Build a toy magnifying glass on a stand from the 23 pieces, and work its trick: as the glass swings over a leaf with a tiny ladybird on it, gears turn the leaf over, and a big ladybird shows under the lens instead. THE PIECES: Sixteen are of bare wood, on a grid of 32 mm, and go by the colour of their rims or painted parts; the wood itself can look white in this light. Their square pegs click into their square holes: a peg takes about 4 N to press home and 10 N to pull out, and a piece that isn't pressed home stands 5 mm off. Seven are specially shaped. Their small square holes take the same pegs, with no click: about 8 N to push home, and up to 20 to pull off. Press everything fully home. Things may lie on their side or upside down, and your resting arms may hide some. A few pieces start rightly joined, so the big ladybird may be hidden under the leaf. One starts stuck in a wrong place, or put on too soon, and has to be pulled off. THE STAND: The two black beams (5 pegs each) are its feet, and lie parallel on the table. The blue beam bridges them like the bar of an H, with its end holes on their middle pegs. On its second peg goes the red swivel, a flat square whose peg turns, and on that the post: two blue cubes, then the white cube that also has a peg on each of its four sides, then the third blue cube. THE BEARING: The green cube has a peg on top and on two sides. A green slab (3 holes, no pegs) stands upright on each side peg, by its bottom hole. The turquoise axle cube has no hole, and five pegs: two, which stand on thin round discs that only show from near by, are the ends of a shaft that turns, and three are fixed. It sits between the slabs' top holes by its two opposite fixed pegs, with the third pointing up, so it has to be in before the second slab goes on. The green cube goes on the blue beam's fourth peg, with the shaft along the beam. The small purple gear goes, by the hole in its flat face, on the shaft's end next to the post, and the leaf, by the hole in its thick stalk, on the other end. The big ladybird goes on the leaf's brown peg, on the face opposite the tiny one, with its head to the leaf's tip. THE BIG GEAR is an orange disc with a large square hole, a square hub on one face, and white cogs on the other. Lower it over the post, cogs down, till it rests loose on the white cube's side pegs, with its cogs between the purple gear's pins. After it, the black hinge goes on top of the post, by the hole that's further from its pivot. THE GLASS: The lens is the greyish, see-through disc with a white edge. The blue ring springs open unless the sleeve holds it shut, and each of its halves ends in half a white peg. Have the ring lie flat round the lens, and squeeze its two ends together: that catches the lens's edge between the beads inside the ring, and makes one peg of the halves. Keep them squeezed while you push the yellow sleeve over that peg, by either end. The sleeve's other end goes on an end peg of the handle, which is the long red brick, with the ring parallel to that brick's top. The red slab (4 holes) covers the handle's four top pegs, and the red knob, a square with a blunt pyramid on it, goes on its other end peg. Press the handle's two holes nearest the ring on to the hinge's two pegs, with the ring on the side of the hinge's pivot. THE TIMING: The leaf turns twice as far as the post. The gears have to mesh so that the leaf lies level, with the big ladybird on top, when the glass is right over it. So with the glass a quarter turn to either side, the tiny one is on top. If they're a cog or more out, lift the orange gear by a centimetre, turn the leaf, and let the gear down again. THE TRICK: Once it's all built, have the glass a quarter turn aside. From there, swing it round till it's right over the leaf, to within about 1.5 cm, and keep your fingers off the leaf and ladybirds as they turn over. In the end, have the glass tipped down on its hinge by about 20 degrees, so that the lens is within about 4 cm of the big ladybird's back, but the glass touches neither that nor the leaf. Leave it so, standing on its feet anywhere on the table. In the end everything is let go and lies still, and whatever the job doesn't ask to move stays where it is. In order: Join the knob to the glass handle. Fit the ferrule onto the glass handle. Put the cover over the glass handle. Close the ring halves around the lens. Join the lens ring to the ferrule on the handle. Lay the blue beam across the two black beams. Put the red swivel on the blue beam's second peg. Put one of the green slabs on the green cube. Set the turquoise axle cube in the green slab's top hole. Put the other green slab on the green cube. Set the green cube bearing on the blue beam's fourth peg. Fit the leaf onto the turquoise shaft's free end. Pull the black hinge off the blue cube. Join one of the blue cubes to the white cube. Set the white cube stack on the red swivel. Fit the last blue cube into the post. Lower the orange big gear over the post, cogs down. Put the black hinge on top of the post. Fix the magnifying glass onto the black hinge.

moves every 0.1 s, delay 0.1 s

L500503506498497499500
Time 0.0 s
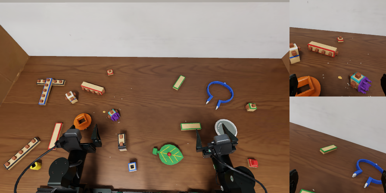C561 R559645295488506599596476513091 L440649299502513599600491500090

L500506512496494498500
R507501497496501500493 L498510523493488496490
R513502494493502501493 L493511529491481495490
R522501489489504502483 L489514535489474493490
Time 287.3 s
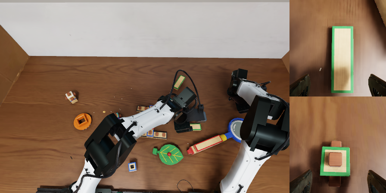C561 R631684333569572495494498400059 L549678309551586500502499400063

R508498510504500499500
R509499509504500499500
R507498508503500499500
R506499507
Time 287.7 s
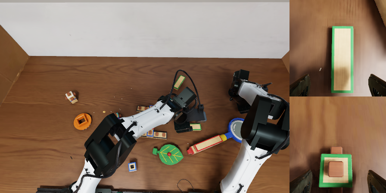C561 R633685333570572494493499400059 L549678309551586500502499400063

R505500506
R505500505
R504500503
R502501501
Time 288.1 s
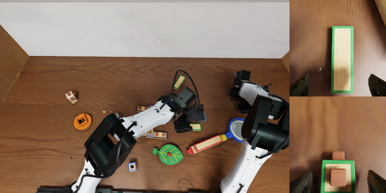C561 R635686334570571495492501400059 L549678309551586500502499400063

hold
hold
R499502501
hold
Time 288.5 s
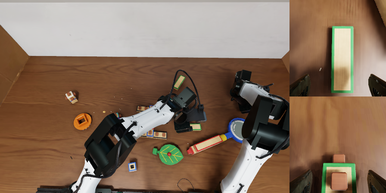C561 R635686334570571496493502400059 L549678309551586500502499400063

R499502500
R499502500
R499502500
R499502499
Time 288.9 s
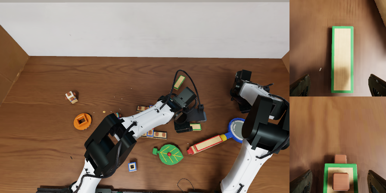C561 R635686334571571496493502400059 L549678309551586500502499400063

R499502499
hold
hold
hold
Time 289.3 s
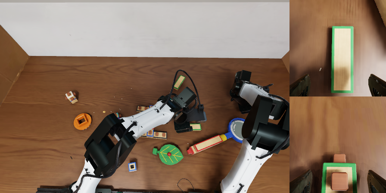C561 R635686334571571496493501400059 L549678309551586500502499400063

R499502500499499501500
R500503500498499502500
R500503501
R500503501
R499499502501500500500
R499495503
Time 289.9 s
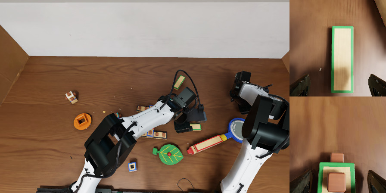C561 R635687333570571495494499400059 L549678309551586500502499400063

R499495503
R499495503
R499495503
R499495503
R499495503
R499495503
R499495503
R499495503
R499495503
R500495503
R501495503
R501495503
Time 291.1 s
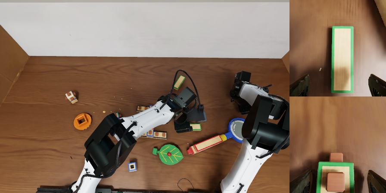C561 R635687333570571495494499400059 L549678309551586500502499400063

R501495503
R501495503502500499460
R501495503502500499460
R501496503502500499462
R501496503502500499470
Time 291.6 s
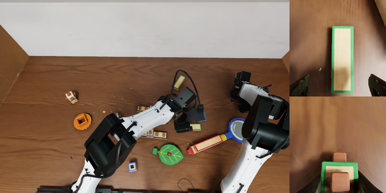C561 R635687333570571495494499400031 L549678309551586500502499400063

R501496502502500499469
R501495502502500499469
R501496502
R501496502
R501496502
R501496502
R500496502
R500496501
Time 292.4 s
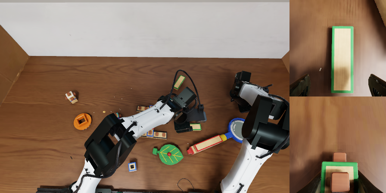C561 R635687333570571496494500400031 L549678309551586500502499400063

R500496500
R501496500
R501496500
R500496500
R500496501
R500496500
R500496500
R500496500
R500496500
R501496500 L503506499
R501497500 L507511498
R500497500 L510516497500501500495
R500496500 L510516496499501501495
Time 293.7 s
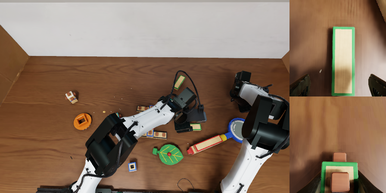C561 R635687334570571496494500400031 L550680309551586500502499400062

R500497500 L508511497
R500497500 L508506500
R500497500 L508505501
R501497500 L509506500
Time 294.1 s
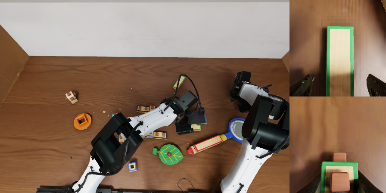C561 R635687334570571496494500400031 L551684309550587499501498400059

R501497500 L507505499
R500497500 L507505499
R500497500 L507505501
R500497500 L507506501
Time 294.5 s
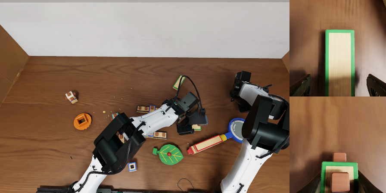C561 R635687334570571496494500400031 L553686308550587499501498400059

R500497500 L505504500
R500497500 L504502499
R501497500 L504500500
R501497500 L504499501
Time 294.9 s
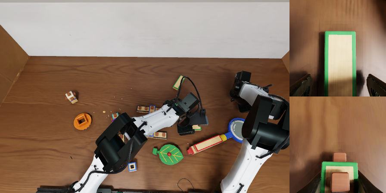C561 R635687334570571496494500400031 L554688308550587498501498400059

R500497500 L503499501
R500498500 L503500501
R500498500 L503500500
R501498499 L503500500
R501498499 L503500500
R500498499 L503500500
L503500500
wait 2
L500501502
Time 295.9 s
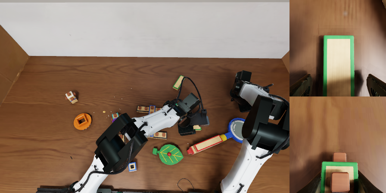C561 R635687334570571496494501400031 L555687308550586498501498400059

L499501502
L499500502
R500501498
R500502499
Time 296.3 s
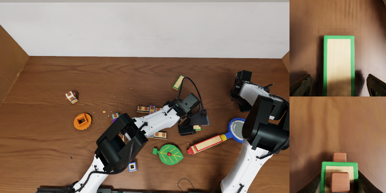C561 R635686334570571497494501400031 L555688308550586499501498400059

hold
L499500502501500500460
L500500501501500500460
L499500501501500500463
L499500500500500500469
